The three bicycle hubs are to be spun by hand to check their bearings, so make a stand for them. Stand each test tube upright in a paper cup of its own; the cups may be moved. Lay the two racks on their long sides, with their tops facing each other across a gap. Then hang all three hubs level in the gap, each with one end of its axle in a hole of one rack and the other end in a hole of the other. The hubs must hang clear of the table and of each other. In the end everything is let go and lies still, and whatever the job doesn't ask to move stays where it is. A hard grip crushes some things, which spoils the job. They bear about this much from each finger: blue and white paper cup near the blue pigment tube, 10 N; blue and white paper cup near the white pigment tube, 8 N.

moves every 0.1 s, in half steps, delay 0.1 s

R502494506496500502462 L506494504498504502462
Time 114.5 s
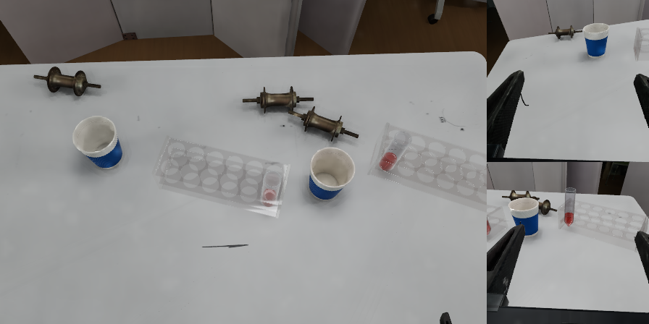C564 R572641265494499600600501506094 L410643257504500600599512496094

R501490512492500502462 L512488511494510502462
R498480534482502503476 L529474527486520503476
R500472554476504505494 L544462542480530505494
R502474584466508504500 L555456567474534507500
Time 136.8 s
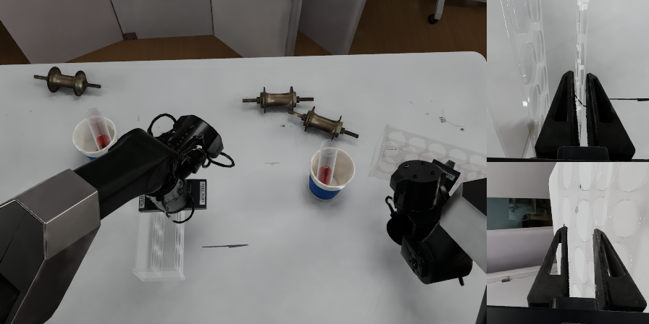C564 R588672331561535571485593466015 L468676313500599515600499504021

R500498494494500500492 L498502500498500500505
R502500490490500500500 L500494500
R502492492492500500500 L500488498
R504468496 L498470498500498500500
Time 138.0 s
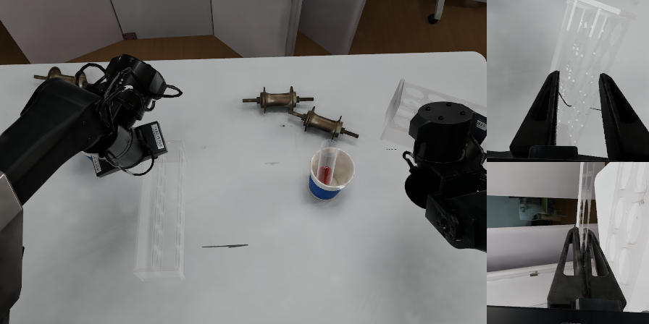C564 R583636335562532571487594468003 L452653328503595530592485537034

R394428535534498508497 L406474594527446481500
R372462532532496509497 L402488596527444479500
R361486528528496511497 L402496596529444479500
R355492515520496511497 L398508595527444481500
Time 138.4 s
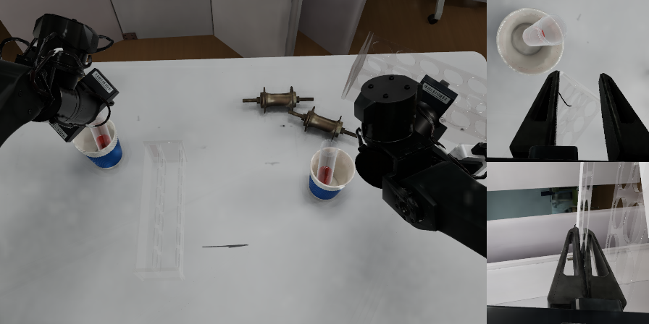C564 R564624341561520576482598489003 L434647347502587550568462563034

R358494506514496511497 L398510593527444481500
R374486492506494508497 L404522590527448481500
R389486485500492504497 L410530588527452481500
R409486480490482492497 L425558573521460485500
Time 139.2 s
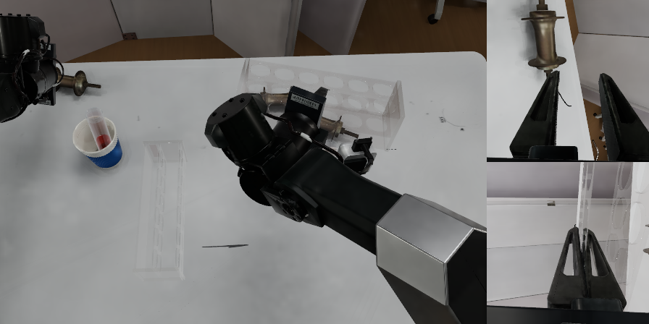C564 R523627338543527586499596471003 L404661377483567572515430569034

R455482468466446464497 L492548504
R459482466466446462497 L496522502
R461484466464446462497 L498508502
R461480468464446464497
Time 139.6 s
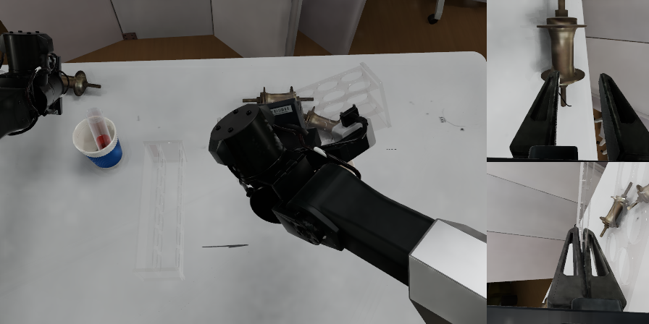C564 R514628333518544588541578453003 L403669378482567572513429569034

R463478468464446464497
R465484468464446464497
R465496468462448464497
R465524468462448464497
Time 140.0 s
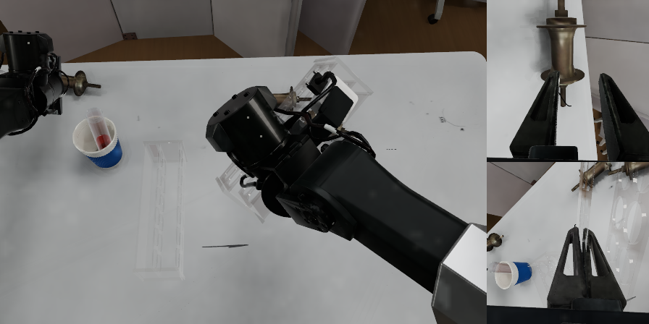C564 R507627325500567574578546458003 L403669378482567572513429569034

R465546470461448466497
R473582473461452468497
R477602475465456470497
R485622477471466475497
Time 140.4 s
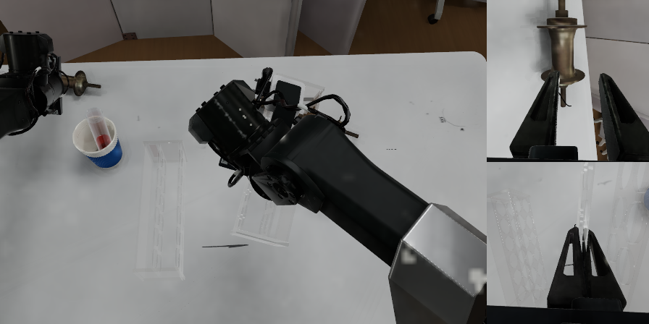C564 R500640319494586551597517483003 L403669378482567572512429569034

R489630481477474479497
R495618486483482483497
R497602488487486487497
R496564492494490494497
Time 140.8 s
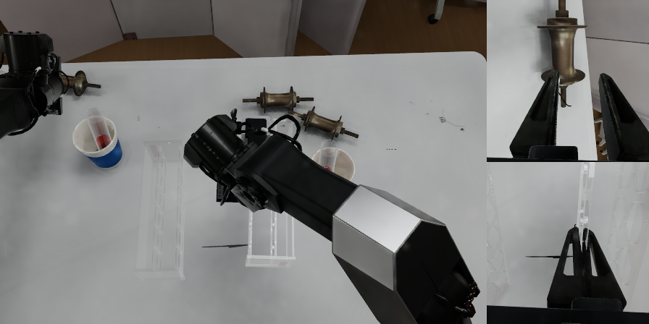C564 R499664316499593536600502499003 L403669378482567572512429569034

R498538494498494498497
R498512496
R498498498
R496492498
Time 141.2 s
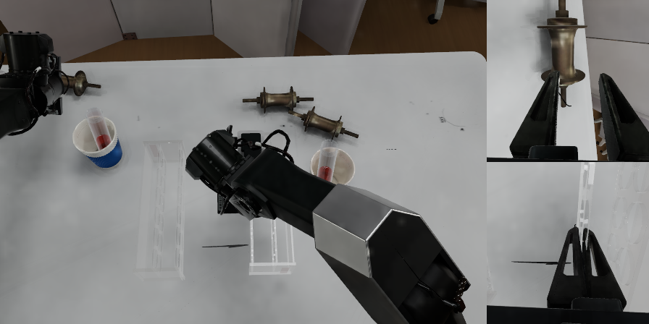C564 R499672315500594533600499502003 L403669378482567572512429569034

R496492498
R496492500
R498492500
R498492500
R498494500
R500496500
hold
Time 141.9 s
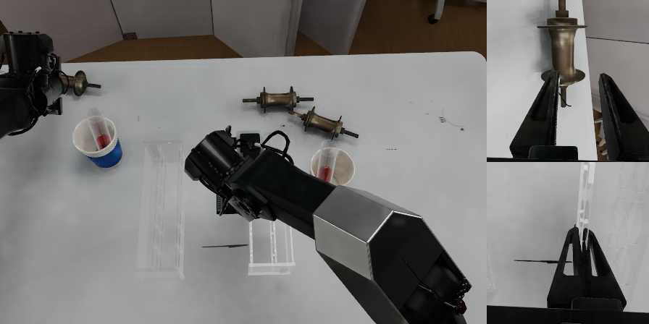C564 R498672315499594534600500503003 L403669378482567572512429569034

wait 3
R500508500496500498497
R500514500494500498497
R500520502494498500497
R502522502494498500497
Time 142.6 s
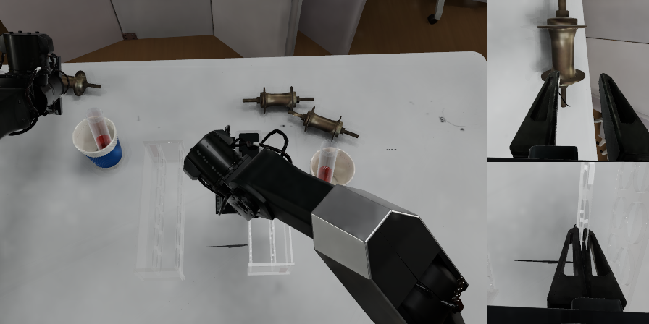C564 R498673315499595533600500503003 L403669378482567572512429569034

R504522502
R504522502
R504520500
R502514500
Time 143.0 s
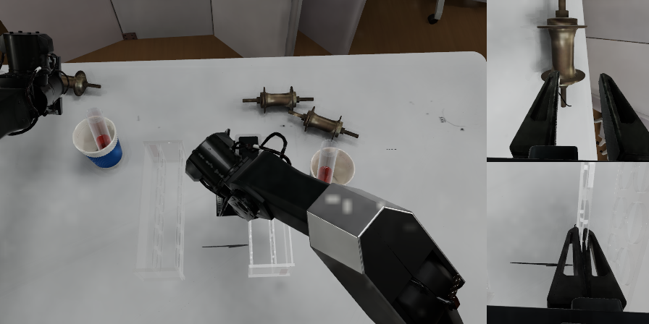C564 R498676315499595531600500504003 L403669378482567572512429569034

R502508500
R502506502
R502506502
R502504500
R502504502
R502504502
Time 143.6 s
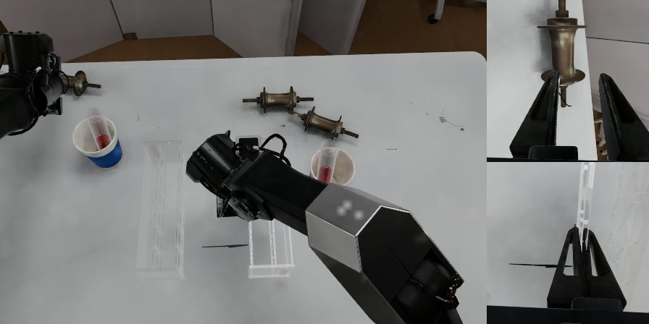C564 R498676315499595531600500504003 L403669378482567572512429569034

R502504500
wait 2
R500502500500500498531
R500502500500500498531
R500500500498500500522
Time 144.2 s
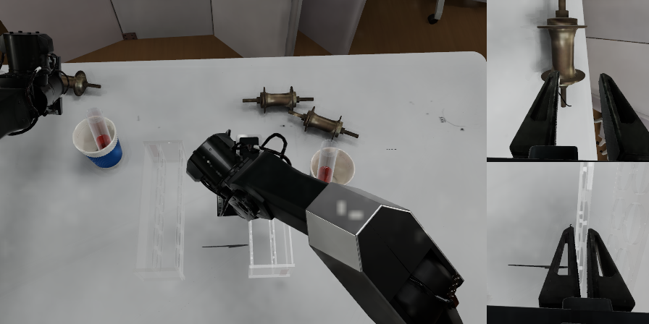C564 R498676315499595531600500504020 L403669378482567572512429569034

R500500498498500500505
hold
hold
hold
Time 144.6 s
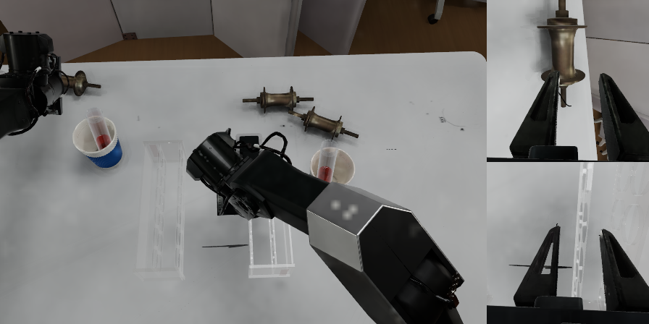C564 R498676315499595531600500504033 L403669378482567572512429569034

R500494498
R498488496
R498466492
R501448488
R502424492
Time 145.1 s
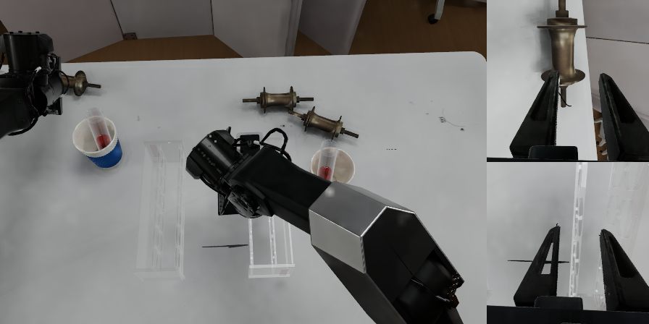C564 R499673314501595530600498504033 L403669378482567572512429569034

R504404500
R517406521504494504500
R530416537504488504500
R555440565508474504500
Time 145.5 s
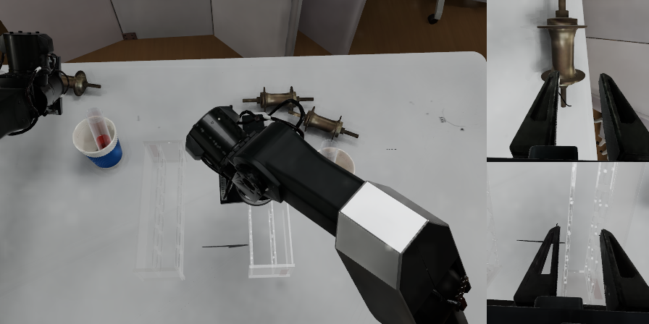C564 R501657315500595530600498508033 L403669378482567572512429569034

R566458579512458507500
R588482590512446505500
R598492599514436505500
R600508601514436507500
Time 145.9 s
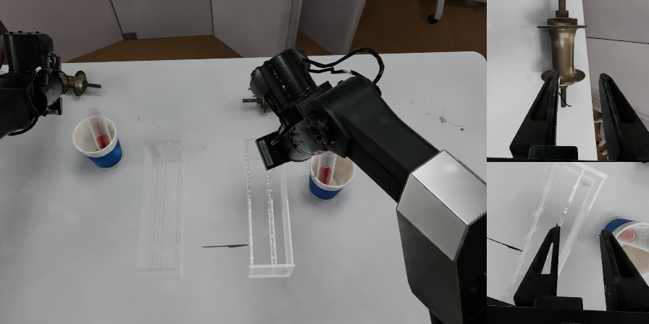C564 R513650331484593534589499545033 L403669378482567572512429569034

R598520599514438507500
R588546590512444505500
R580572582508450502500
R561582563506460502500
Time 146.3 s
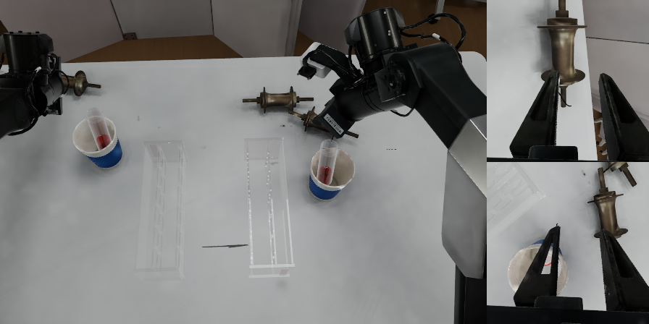C564 R530654348465588531558494581033 L403669378482567572512429569034

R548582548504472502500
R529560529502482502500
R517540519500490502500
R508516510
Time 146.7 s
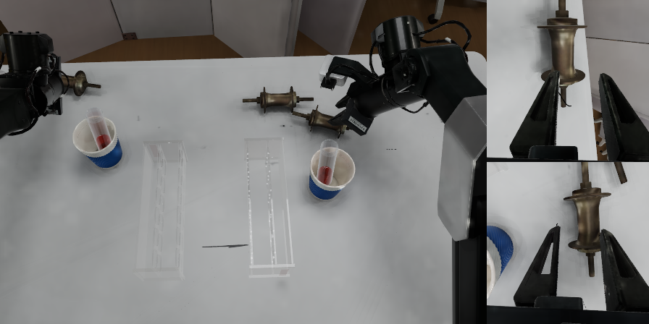C564 R538669356459587525541493591033 L403669378482567572512429569034

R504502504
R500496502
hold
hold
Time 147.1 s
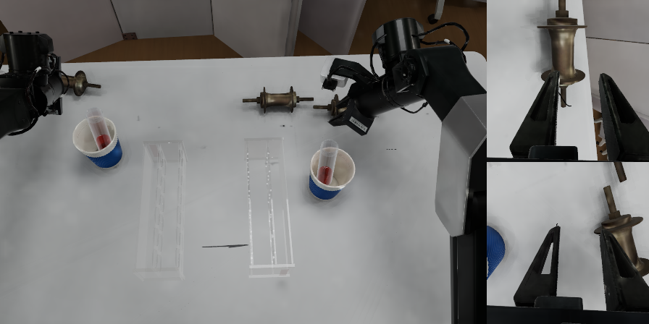C564 R539670358458587525540493591033 L403669378482567572512429569034

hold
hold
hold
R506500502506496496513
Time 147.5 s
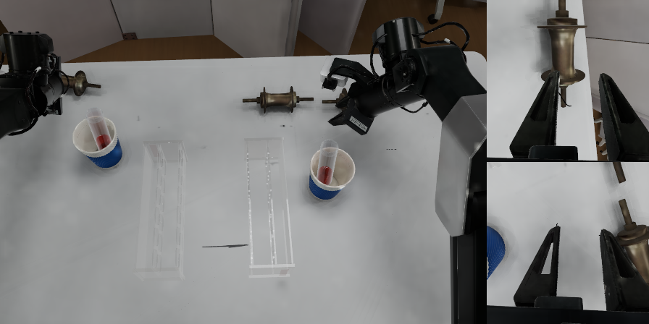C564 R539670358458587525540493591033 L403669378482567572512429569034

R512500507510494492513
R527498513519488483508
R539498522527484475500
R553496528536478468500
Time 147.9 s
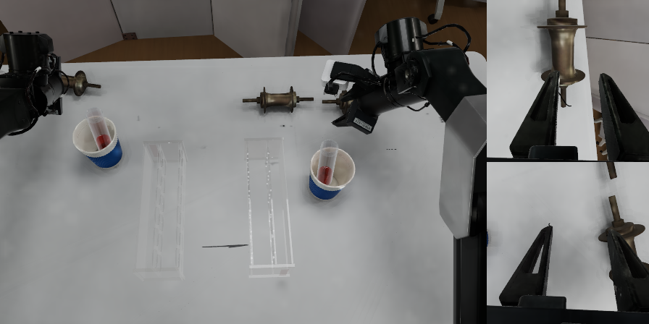C564 R542670360463587531531480593046 L403669378482567572512429569034

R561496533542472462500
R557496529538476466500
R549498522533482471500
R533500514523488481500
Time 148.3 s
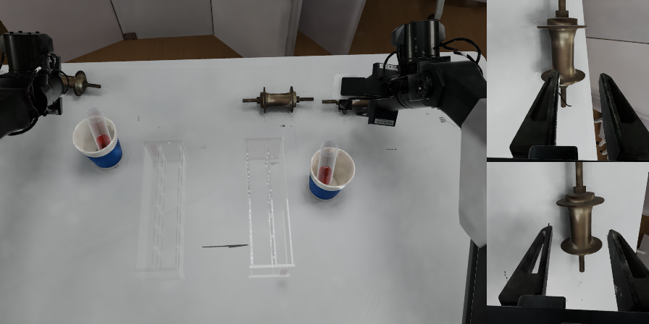C564 R552669366477584550505450587046 L403669378482567572512429569034

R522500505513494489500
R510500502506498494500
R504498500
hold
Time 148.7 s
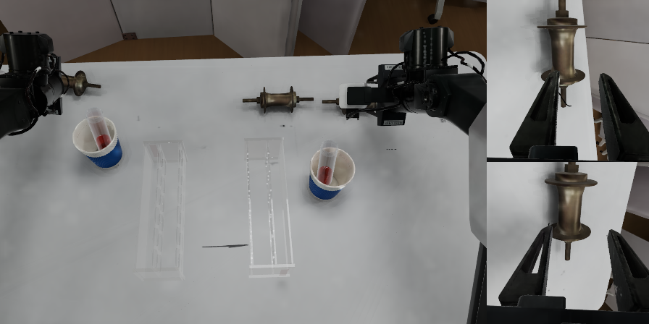C564 R556670368480581556498443582046 L403669378482567572512429569034

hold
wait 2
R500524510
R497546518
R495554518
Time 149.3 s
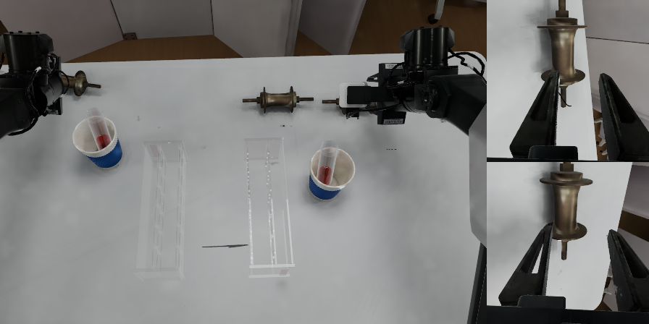C564 R556670369480579558498441580046 L403669378482567572512429569034

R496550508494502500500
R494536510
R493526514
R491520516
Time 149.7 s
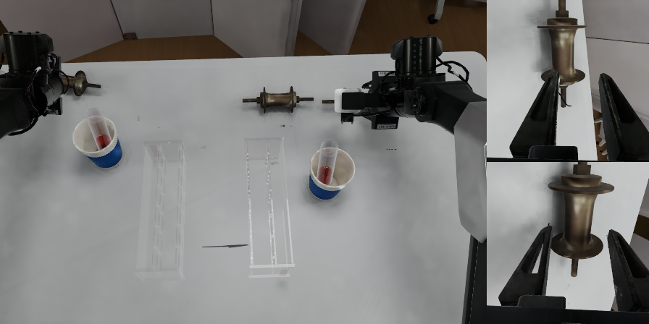C564 R556678371481581556498443582046 L403669378482567572512429569034

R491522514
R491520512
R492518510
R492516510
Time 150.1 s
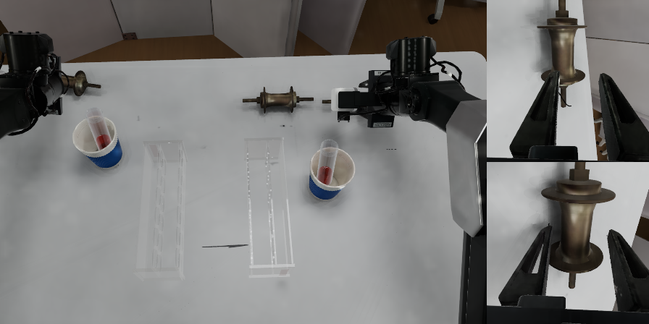C564 R555681374481581556498443582046 L403669378482567572512429569034

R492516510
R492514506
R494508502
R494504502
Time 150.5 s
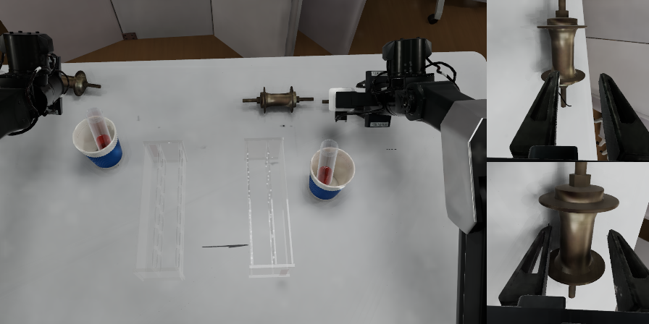C564 R555683375481581556498443582046 L403669378482567572512429569034

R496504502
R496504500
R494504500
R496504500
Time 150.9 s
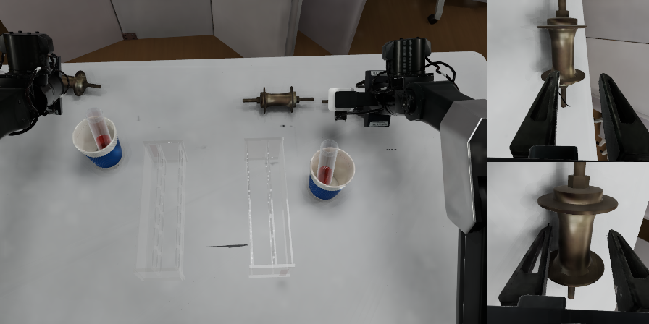C564 R555683375481580556498442582046 L403669378482567572512429569034

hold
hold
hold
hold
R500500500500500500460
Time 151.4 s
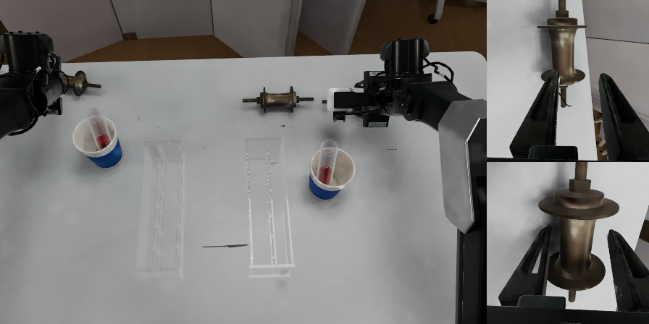C564 R554684375481581556498443582046 L403669378482567572512429569034

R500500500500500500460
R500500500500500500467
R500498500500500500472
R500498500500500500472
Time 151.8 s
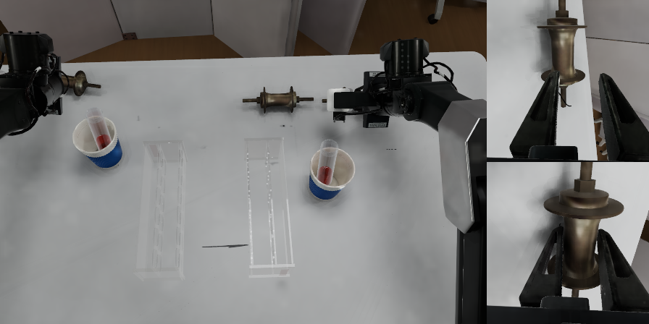C564 R554684375481581556498443582028 L403669378482567572512429569034

R500498500500500500472
R500490500
R500484498
R498464490
R497444484500498502490
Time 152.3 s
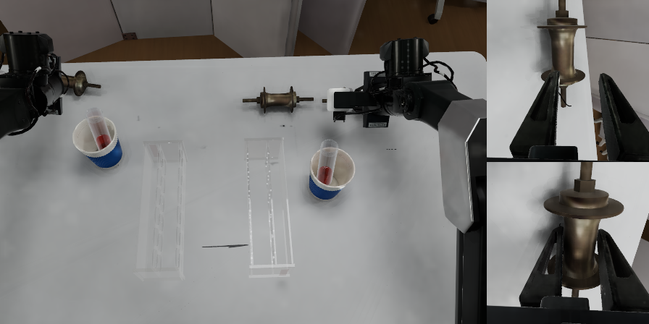C564 R554684374481582554498444583028 L403669378482567572512429569034

R481410473502498506490
R467382468504496508490
R448368454501494512490
R436368445499494514490
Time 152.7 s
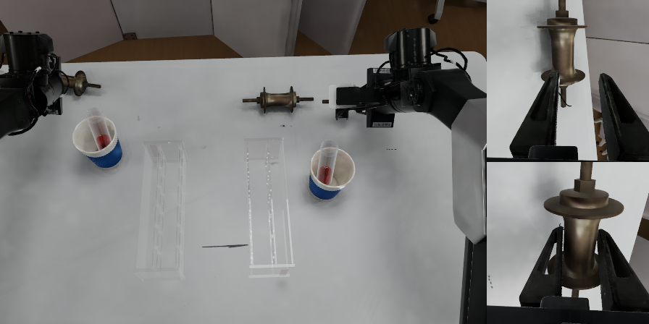C564 R551672367478584549499449586028 L403669378482567572512429569034

R429374437497494514490
R427376433497494516490
R421392426495492516490
R418406420493492516490
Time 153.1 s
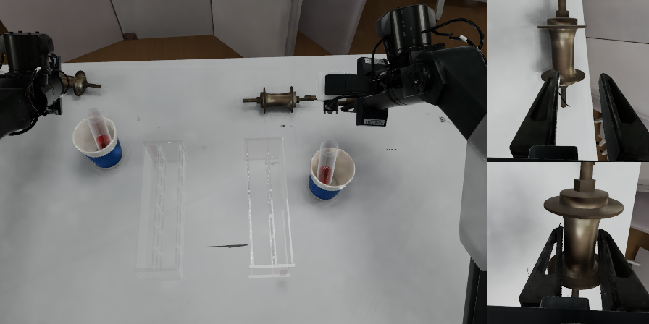C564 R538652353469585543502456590028 L403669378482567572512429569034

R410434412489492516490
R406454406487492515490
R403472397485492513490
R401482391483490511490
